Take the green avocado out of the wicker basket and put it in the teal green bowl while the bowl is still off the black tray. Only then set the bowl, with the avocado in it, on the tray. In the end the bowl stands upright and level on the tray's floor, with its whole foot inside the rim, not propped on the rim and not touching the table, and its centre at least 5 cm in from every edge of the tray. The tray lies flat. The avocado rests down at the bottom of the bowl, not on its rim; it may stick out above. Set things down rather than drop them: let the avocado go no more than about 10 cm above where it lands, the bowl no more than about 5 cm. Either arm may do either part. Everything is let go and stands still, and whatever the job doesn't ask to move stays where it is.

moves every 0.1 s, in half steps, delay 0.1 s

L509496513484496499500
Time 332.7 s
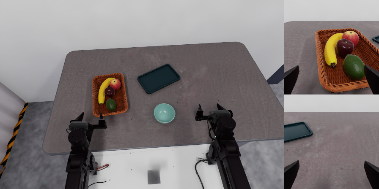C558 R585686353498526597600500502092 L434684339500521598600497500092

L520492524466494497500
L522482532462490497500
L519482534462486495500
L522494532460486495500
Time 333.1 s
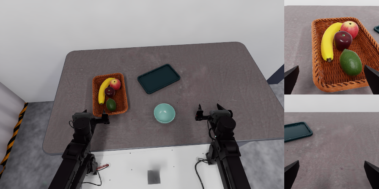C558 R585686353498526597600500502092 L438683343498542591600497504092

L524500530458488495500
L524506528456488494500
L524508526456488496500
L524514524456488496500
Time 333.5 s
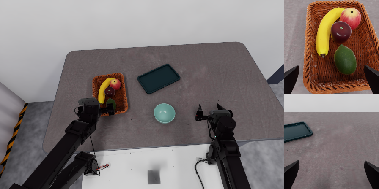C558 R585686353498526597600500502092 L443683350494565576599496511092

L522516524456488496500
L513512513470492498500
L513512509474494498500
L515514511472496498500
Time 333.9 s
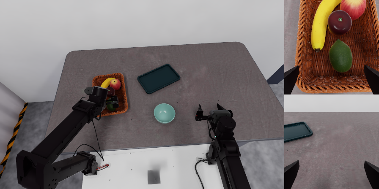C558 R585686353498526597600500502092 L447685354491581558598498518092

L517514513472496496500
L510510505482496497500
L508508503484496499500
L508508505484496499500
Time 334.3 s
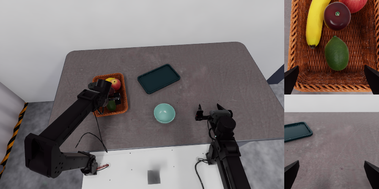C558 R585686353498526597600500502092 L449687357491588546598499521092

L509512507482496499500
L508512505482496499500
L508510505482496499500
L506508502486498499500
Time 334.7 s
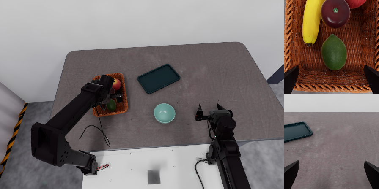C558 R585686353498526597600500502092 L451688359492593537597500523092

L502506500492498501500
L500504498
hold
hold
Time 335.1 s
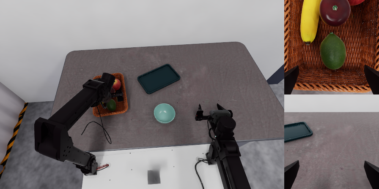C558 R585686353498526597600500502092 L451689359492594533597500524092

hold
L501528510486492497493
L505554518474482494493
L503568516475482492492
L499558508481486492500
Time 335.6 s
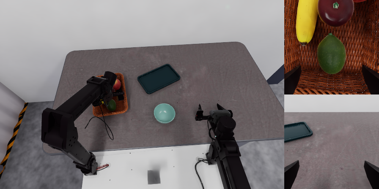C558 R585686353498526597600500502092 L452695361491597523595501530085

L499544508486490495500
L502526506494494496500
L502522504
L500524504
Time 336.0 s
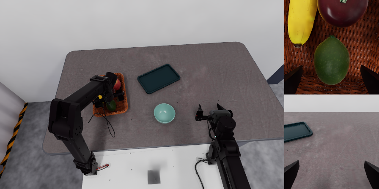C558 R585686353498526597600500502092 L452703363493599516594501535082

L498526502
L498524502
L500520502
L500520500
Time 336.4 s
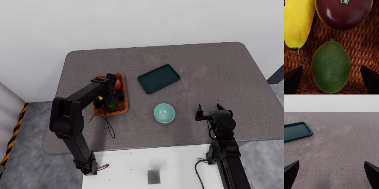C558 R585686353498526597600500502092 L451706363493598516593501536082

L498520500
L498520500
L500514498
L500510498
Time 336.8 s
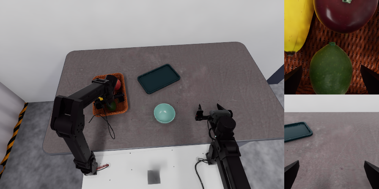C558 R585686353498526597600500502092 L451709364493598516593501536082

L500506496
L500506496
L500506496
L500504496
L500504498
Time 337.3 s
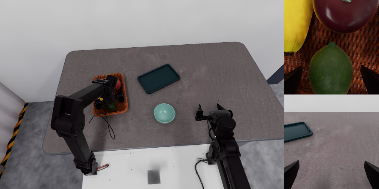C558 R585686353498526597600500502092 L451710364493598516593500536082

hold
hold
hold
hold
L500500500498500500460
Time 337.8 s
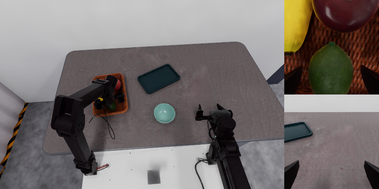C558 R585686353498526597600500502092 L451710364493599516593501536082

L500500500498500500460
L500498500500500500460
L500498500500500500460
L500498500500500500460
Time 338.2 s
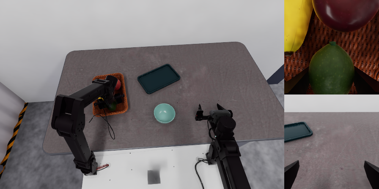C558 R585686353498526597600500502092 L451710363493599515593501536056

L500498500500500500460
L500462500
L500426500
L504400500504510500490
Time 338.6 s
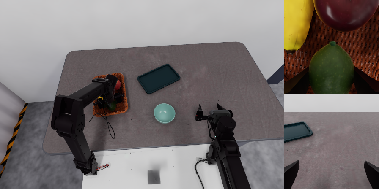C558 R585686353498526597600500502092 L451706364493599514593501536056

L506398494504520500490
L525416488502524502490
L541432487502522502490
L557460485500520502490
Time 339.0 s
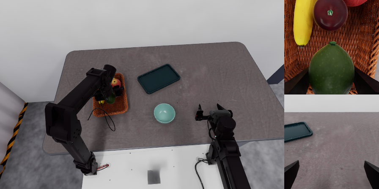C558 R585686353498526597600500502092 L454689364495598519597500526056

L563474485502518500490
L567490485504516500490
L569498487504516500490
L571502492504514500490
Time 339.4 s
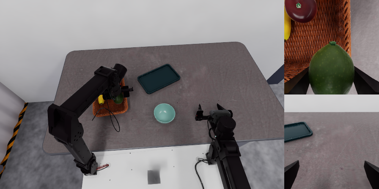C558 R585686353498526597600500502092 L467684361498598520599499512056

L571502494506514500490
L571502494506514500490
L571502494506516500490
L571504494506516500490
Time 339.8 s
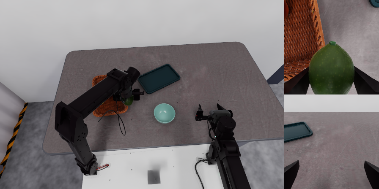C558 R585686353498526597600500502092 L481685359501598522600499501056

L573504494506514500490
L573506494506514500490
L571506492506514500490
L571508492506514500490
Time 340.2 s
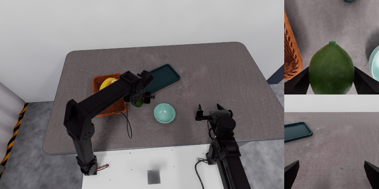C558 R585686353498526597600500502092 L496686356503597524599500488056

L573508494506516500490
L573510494506516500490
L573510494506516500490
L567510493506514500490
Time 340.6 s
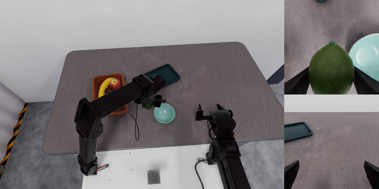C558 R585686353498526597600500502092 L508688354506597526598500478056

L557510495504512500490
L544508496504510500490
L526506500504506500490
L522506500504506500490
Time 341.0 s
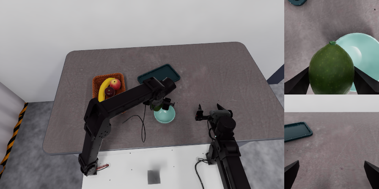C558 R585686353498526597600500502092 L518689353508596526596500471056

L522506502504504500490
L524506500504506500490
L522504500
L520504502504504500490
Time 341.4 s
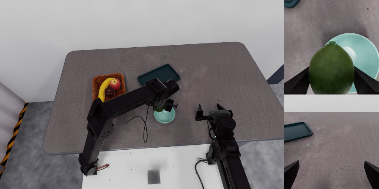C558 R585686353498526597600500502092 L522690352509596527595500468056

L518504501
L516506501502504502490
L516506501
L508504501
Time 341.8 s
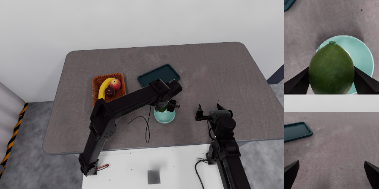C558 R585686353498526597600500502092 L525691352510596527594500466056

L504504500
hold
hold
L515520491
L530538478
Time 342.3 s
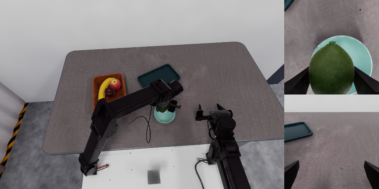C558 R585686353498526597600500502092 L526691352509596527594501465056

L526554480
L513556491
L504546502
L504526506
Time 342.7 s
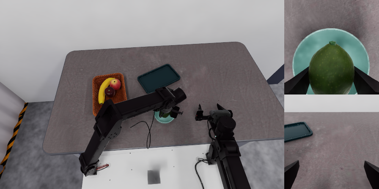C558 R585686353498526597600500502092 L529700348509596527593502464056

L502522504
L500524504
L500526504
L500522504
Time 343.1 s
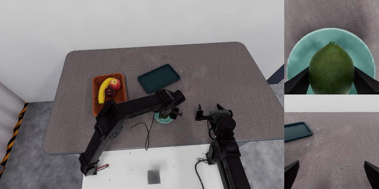C558 R585686353498526597600500502092 L529704348509596527593501464056

L500520504
L498520504
L498522504
L498518502
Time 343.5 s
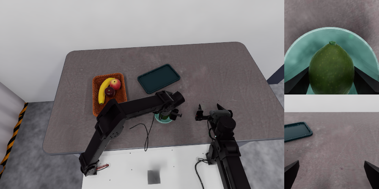C558 R585686353498526597600500502092 L529707348509596528593501464056

L500512502502498500514
L500506502502500500510
L500506502502500500508
L500504502
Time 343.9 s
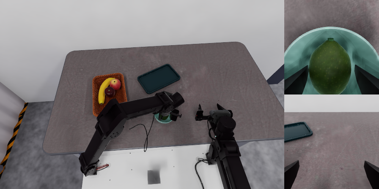C558 R585686353498526597600500502092 L529708349509596528593501464065

L500504502
hold
hold
hold
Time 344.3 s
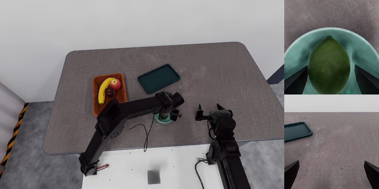C558 R585686353498526597600500502092 L529709349509595529593501464065

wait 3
L500468500504498496500
L500438500509498491500
L487422507519498483486
L475426516528498476486
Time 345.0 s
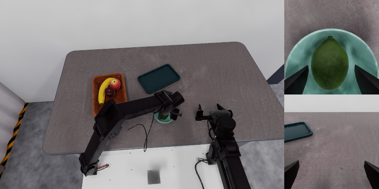C558 R585686353498526597600500502092 L529703349512594532594500465062

L460456529532498472472
L453474540532498470479
L471484534522498480489
L484498527522500482495
